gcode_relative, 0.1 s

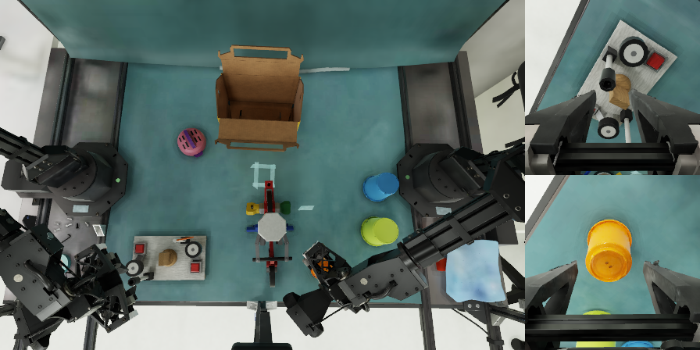R -230 -155 84, 1 -1 -100, 76 65 0, 65. L -241 284 156, -2 0 -100, 85 52 -1, 34. Camera -152 -1 784, 21 0 -98, 0 -100 0

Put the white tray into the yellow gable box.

T1 G91 G1 X0.0 Y0.0 Z0.0 A0.0 B0.0 C0.0 S66.4
T2 G91 G1 X2.5 Y-2.0 Z-1.0 A0.1 B0.4 C3.2 S33.9
